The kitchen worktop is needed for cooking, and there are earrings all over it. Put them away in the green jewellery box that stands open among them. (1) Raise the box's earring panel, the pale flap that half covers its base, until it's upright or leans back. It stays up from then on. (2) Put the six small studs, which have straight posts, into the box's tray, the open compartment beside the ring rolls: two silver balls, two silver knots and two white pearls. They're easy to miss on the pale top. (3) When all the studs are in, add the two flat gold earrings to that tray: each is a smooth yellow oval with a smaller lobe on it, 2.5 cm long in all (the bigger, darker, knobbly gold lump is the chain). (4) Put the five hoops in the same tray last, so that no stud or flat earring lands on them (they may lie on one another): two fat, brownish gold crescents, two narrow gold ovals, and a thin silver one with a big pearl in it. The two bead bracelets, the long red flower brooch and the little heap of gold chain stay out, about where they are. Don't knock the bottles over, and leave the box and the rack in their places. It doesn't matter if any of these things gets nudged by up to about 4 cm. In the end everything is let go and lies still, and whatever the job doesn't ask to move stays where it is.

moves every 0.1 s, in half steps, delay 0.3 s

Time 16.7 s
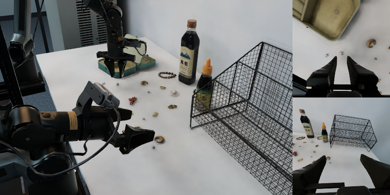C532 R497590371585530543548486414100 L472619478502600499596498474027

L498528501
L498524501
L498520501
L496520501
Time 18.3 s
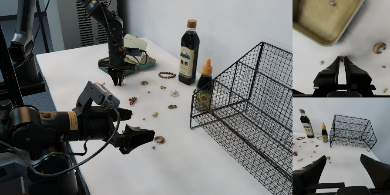C532 R497590371585530543548486414100 L472626478502600500597498474009

L494506500501500502495
L494506500501500502495
L494506500501500502506
L494504500
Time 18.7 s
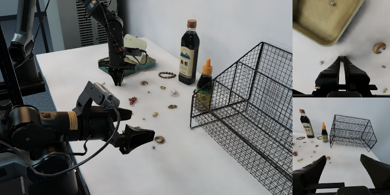C532 R497590371585530543548486414100 L472626478502600500597498474008

L494504500
L496504499
L496504499
L496504499
L496504499
L496464499501516498500
L496424499502530491500
L500408515502536487500
L507404529504534484500
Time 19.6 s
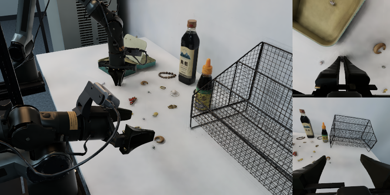C532 R497590371585530543548486414100 L472626478502600500596498474008

L510430555506526486500
L514448575506520486500
L520464588507518483500
L523472591509516481500
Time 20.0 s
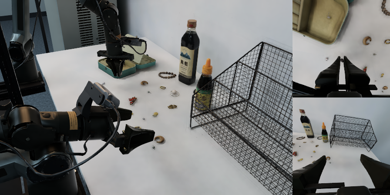C532 R497590371585530543548486414100 L472614481509600500590492457008

L525476591511516480500
L526488588513516480500
L524500587513518481500
L523508585513518481500
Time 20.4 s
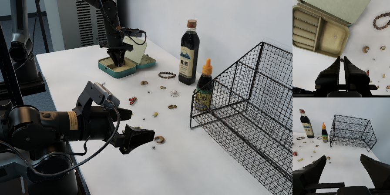C532 R497590371585530543548486414100 L474612496515599503585489448008

L519528565514522485500
L515546543515526487500
L511546524512520490500
L512536513508510491500
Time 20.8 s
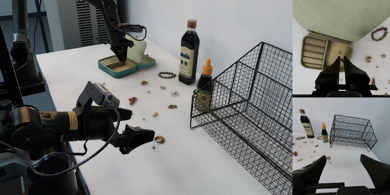C532 R497590371585530543548486414100 L476615509524597508578486439008

L513514509504504493514
L513500509502500493510
L511492507
L510490505
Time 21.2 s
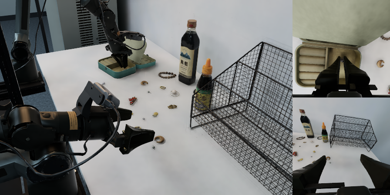C532 R497590371585530543548486414100 L476623511527596510572487432013

L508492506
L508490506
L508464506
L507438504499500496500
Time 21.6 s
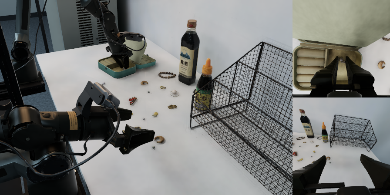C532 R497590371585530543548486414100 L476623511527596510572487432018

L499422490499504496500
L494412479498508494500
L483432457498508499500
L471452438495508504500
L464470429493506506500
L457482427491504513508
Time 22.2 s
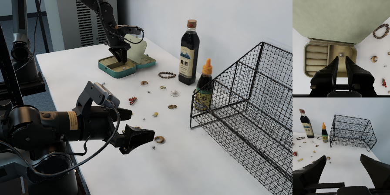C532 R497590371585530543548486414100 L474613508528596509570486430018

L455488428491500517508
L457490432491500517505
L458496435493500519500
L462500443496502516500
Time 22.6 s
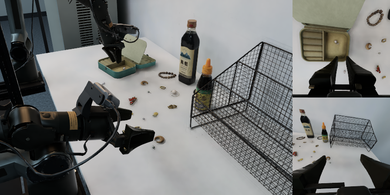C532 R497590371585530543548486414100 L468611496521598503569488428025

L468500449496502514500
L473498460497500511500
L481494470498500509500
L485500479498498507500
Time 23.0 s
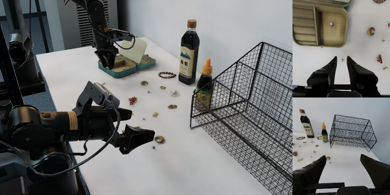C532 R497590371585530543548486414100 L461613485511599500569492428026

L490506486500498506500
L493508492500498506500
L494510493500498506500
L494510495500498506500
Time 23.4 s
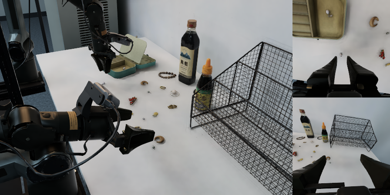C532 R497590371585530543548486414100 L459614481507600499570495428026

L496510493
L496510493499498504500
L499506496
hold
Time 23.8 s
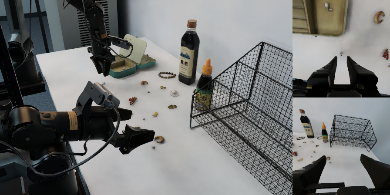C532 R497590371585530543548486414100 L458616480503600499571497429026

L502496499
L502494499
L502494499
L502494499
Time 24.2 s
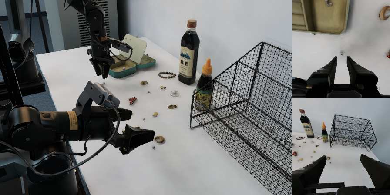C532 R497590371585530543548486414100 L457618479501600499571499429026

L504494499
L504494499
L504494499
L504494501
L504494501
L504494499
L504494499
L504512501
L505526503
L505524503
L507524502
L509522502
L507522502
L507518502
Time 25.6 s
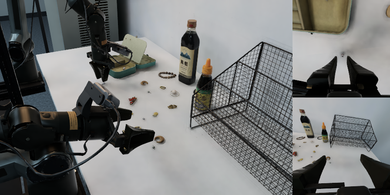C532 R497590371585530543548486414100 L456622480500600499571499430026

L506516500
L506514500
L506514500
L506510500499498498495
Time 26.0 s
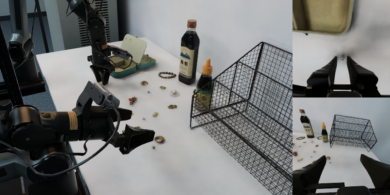C532 R497590371585530543548486414100 L456626480500600500571499430026

L506510500499498498495
L506508500499498498492
L504506501500500500492
L503506503500498500492
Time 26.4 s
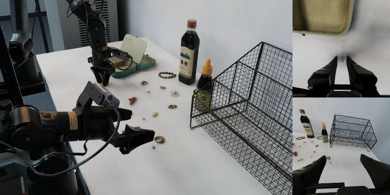C532 R497590371585530543548486414100 L457626480501600500571499429022

L499504504500498500493
L499504504501498502494
L499504502501498502495
L497504503499500502495
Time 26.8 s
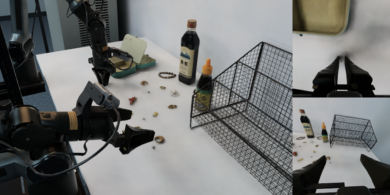C532 R497590371585530543548486414100 L458626479502600499571498429011

L497504505501500502495
L497504503501500502495
L497504503499500502506
L497504505
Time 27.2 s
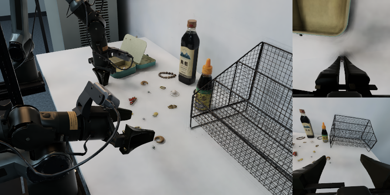C532 R497590371585530543548486414100 L458626479503600499571498430008

L497504503
L497504503
L497504503
L497504503
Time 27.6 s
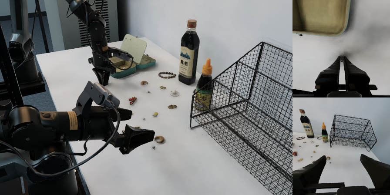C532 R497590371585530543548486414100 L458626479503600499571498430008

L497504503
L497504503
L497480505501506502500
L499456504501514502500
L507434517502520499500
L525416526501526496500
L540422544502524493500
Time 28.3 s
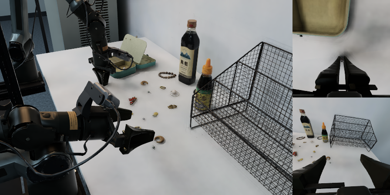C532 R497590371585530543548486414100 L456626480500600499569499428008

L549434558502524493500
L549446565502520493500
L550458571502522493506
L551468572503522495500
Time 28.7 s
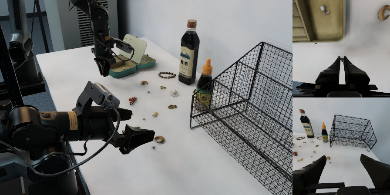C532 R497590371585530543548486414100 L460616486500600498560499420004

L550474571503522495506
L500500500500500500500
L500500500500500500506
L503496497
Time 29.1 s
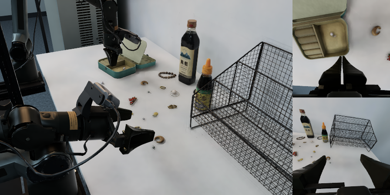C532 R497590371585530543548486414100 L468613498501600499550498414000

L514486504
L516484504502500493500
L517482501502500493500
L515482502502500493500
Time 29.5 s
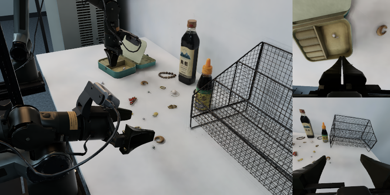C532 R497590371585530543548486414100 L465615498498600498551499414000

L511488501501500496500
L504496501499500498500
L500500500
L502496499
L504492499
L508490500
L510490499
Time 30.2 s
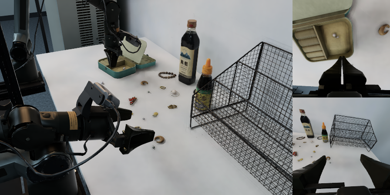C532 R497590371585530543548486414100 L464616498496600498550500414000

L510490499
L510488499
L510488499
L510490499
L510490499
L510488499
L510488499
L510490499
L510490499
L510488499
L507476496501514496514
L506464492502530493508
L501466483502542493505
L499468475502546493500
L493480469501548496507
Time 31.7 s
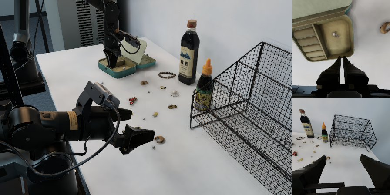C532 R497590371585530543548486414100 L464616498496600498545500411009

L490488466501548496506
L490492466500548494508
L492492467500548492506
L497494468502548491508
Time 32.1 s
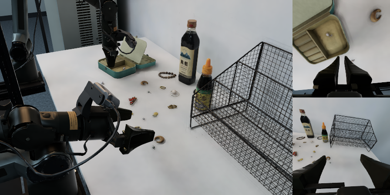C532 R497590371585530543548486414100 L462614494496600498522499402015

L500494466501546489505
L500494466501546489505
L500494466501546489500
L505490475499532490500
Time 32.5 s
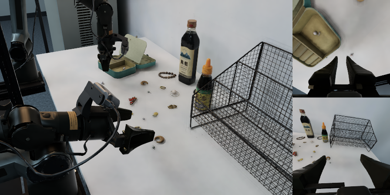C532 R497590371585530543548486414100 L458616490495600498495498400025

L506490477499530490500
L506490477499528490500
L505492475499528490500
L509488481500520492500
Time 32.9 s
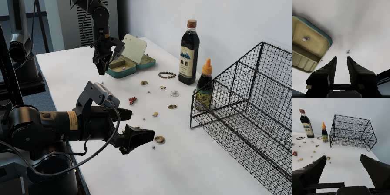C532 R497590371585530543548486414100 L457617487495600499476498403027

L509488483500518492500
L507488481499520490500
L506490479499524490500
L506490479499524490500
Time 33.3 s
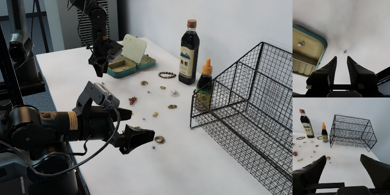C532 R497590371585530543548486414100 L456618484496600499463497407027

L510488484500516492500
L511486488500508492500
L512486490500502492500
L512486492500502492500
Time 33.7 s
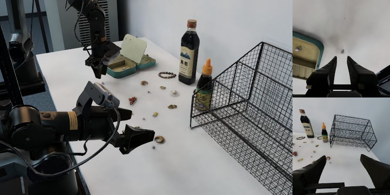C532 R497590371585530543548486414100 L455619482496600499452497412027

L512484492500502492500
L512484492500502492500
L512484492500502492500
L512484492500502492500
L513484494500500492500
L511488495500500494500
L508492498
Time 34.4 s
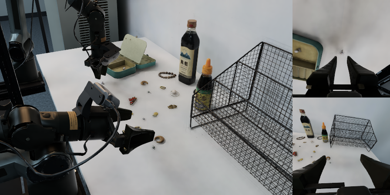C532 R497590371585530543548486414100 L455619482496600499451497413027

L506494498
L508494498
L508494498
L506494498
L506494498
L506494498
L506494498
L506494498
L506496498
L506494498
L506496500
L506496500
L506514498
L508530498
L506528498
L501532498
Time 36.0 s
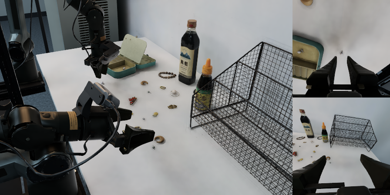C532 R497590371585530543548486414100 L456618481499600499450499413027

L501532498
L501532498
L499524498
L499522498
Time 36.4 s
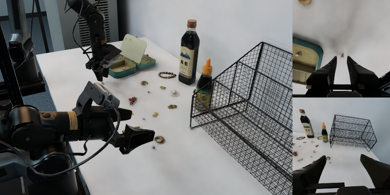C532 R497590371585530543548486414100 L457622481500600499450500413027

L499520496
L499522496
L497518497
L498514499498500501495
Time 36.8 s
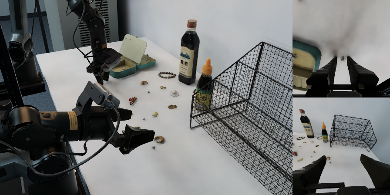C532 R497590371585530543548486414100 L457626481500600499451500413027

L498514499498500501495
L498512499500500500492
L498510501500500500492
L499508502501500502492
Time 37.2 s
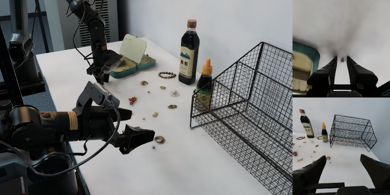C532 R497590371585530543548486414100 L457626481500600499450499413024

L499508502501500502492
L499508502501500502494
L499508502501500502495
L499508502501500502495
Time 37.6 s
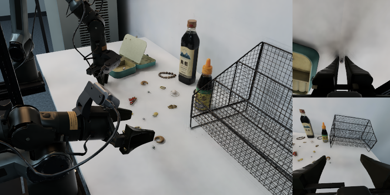C532 R497590371585530543548486414100 L457626480501600499450499413013

L499508502501498502495
L499508502501500502495
L499506502501500502495
L499508502501500502506
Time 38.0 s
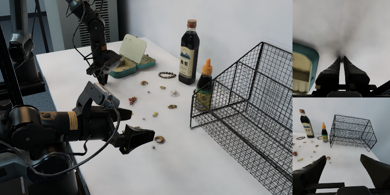C532 R497590371585530543548486414100 L457626480501600498450499413008

L499506502
L499506502
L499508502
L499508502
L499506502
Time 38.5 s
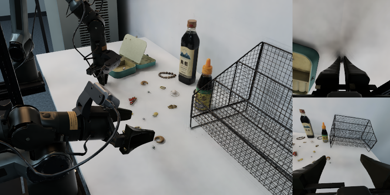C532 R497590371585530543548486414100 L457626480501600499450499413008

L499506502
L499484504
L499458504500504500500
L507438517
L516422526
L529432548502496499500
L537444562502492499500
L540456570502492499500
L541470573502492499500
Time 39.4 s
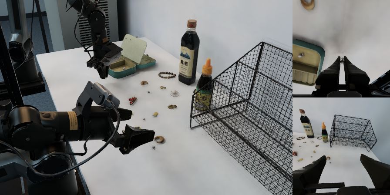C532 R497590371585530543548486414100 L459617483501600498450499414008

L539480576502492501500
L539484576502492501500
L538502572
L535520567
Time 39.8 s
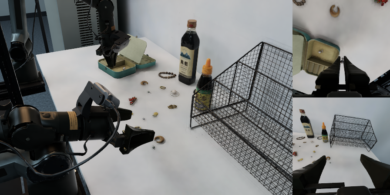C532 R497590371585530543548486414100 L467612494503600498455500411008

L522544546501504502500
L512558528502508501500
L508552514502506499500
L505544509
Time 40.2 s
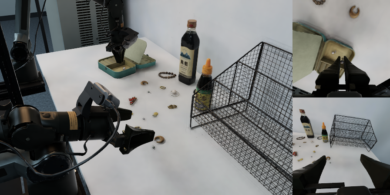C532 R497590371585530543548486414100 L472615504501600498456499410008

L500526506502502499514
L500512506502500499510
L499504504
L499502504
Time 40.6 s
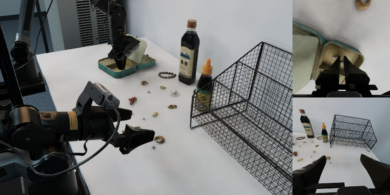C532 R497590371585530543548486414100 L473623506502600499454500411013

L499502502
L497502503
L497474503500494500500
L497448505500490500500
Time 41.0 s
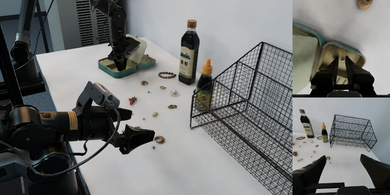C532 R497590371585530543548486414100 L473623506502600500454501411018

L506428492500486500500
L516416483499484498500
L528434462499486498500
L538452445500492500500
L543472433498494501504
L546488430498494501500
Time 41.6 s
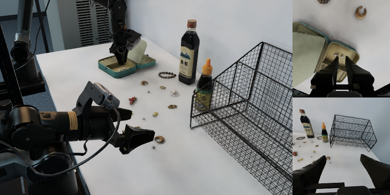C532 R497590371585530543548486414100 L476613503503600499461500408018

L543498433499494502500
L542502431499492502505
L544504430501492502505
L544504432501492502500
